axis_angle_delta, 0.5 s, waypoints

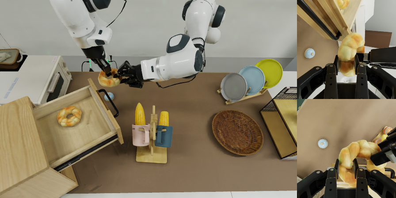R 536 -191 355, -6 20 -98, 80 59 7, 31. L 574 -135 353, -22 -84 -49, -12 -48 87, 33. Camera 1072 -31 892, -59 3 -81, 2 100 2

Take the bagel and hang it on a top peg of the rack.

right position: 0.0 0.0 0.0; rotation: 0.65 -0.76 0.08 0.1; gripper: 4.9
left position: 0.0 0.0 0.0; rotation: 0.94 -0.34 0.03 0.6; gripper: 0.0
